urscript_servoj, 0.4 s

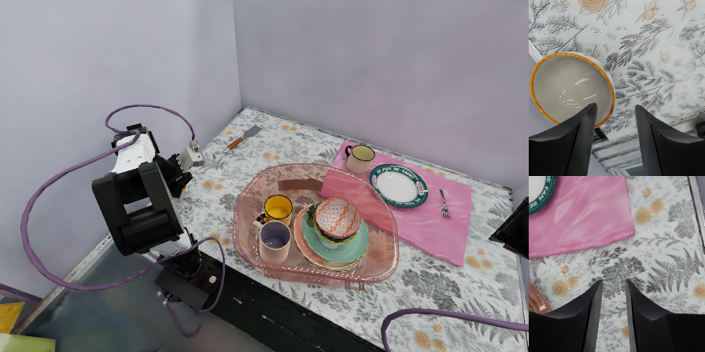R joints -7 75 76 -50 4 10, 326 -350 234, 64 -16 -75, -30 -95 -5, 21. L joints 53 71 51 -60 24 84, 161 464 101, 41 -11 -90, -50 -86 -13, 39. Camera -123 4 726, 57 29 -77, 46 -89 1
servoj([-0.1181, 1.3134, 1.3180, -0.8739, 0.0782, 0.1824]) # right
rq_move(195) # right
servoj([0.9298, 1.2473, 0.8916, -1.0530, 0.4115, 1.4592]) # left
rq_move(145) # left

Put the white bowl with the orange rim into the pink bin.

rq_move(193) # right
servoj([0.9416, 1.3316, 0.7778, -0.8694, 0.4102, 1.4613]) # left
rq_move(142) # left
